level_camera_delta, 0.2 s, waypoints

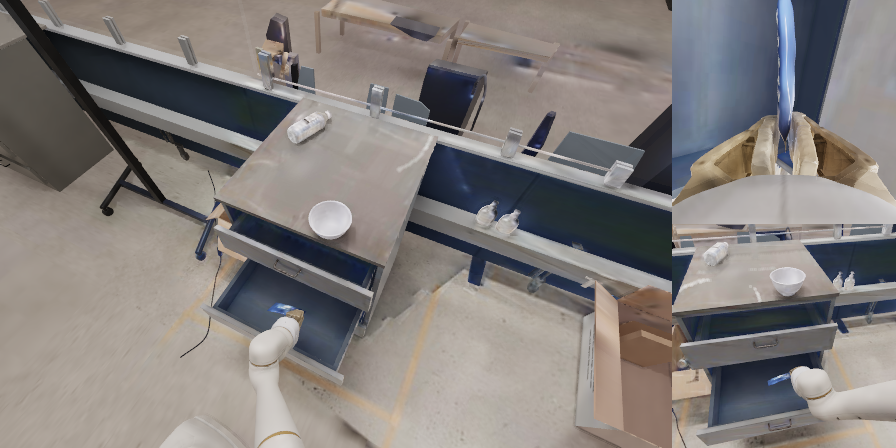R -129 1052 331, 23 69 68, 13 -72 68, 5. Camera 814, 0 83 56, 100 0 0

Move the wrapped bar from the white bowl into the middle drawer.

R494539505497501506495
